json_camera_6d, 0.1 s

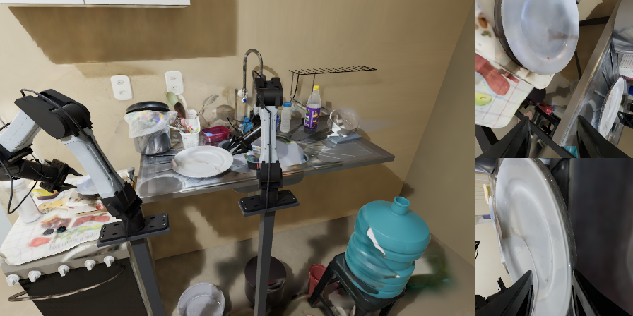R -29 -36 1176, -79 57 23, 58 59 56, 36. L -591 81 896, 29 28 91, 38 -91 16, 43. Camera 608, 0 -86 -50
{"right": {"position": [-0.029, -0.036, 1.176], "rotation": [-0.181, -0.574, 0.799, 0.585, 0.590, 0.557], "gripper": 0.036}, "left": {"position": [-0.591, 0.081, 0.896], "rotation": [-0.875, -0.303, 0.376, 0.383, -0.910, 0.159], "gripper": 0.043}}

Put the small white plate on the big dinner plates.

{"right": {"position": [0.010, -0.096, 1.177], "rotation": [0.001, -0.494, 0.869, 0.655, 0.657, 0.373], "gripper": 0.036}, "left": {"position": [-0.621, 0.134, 0.914], "rotation": [-0.978, -0.150, 0.148, 0.137, -0.986, -0.094], "gripper": 0.032}}
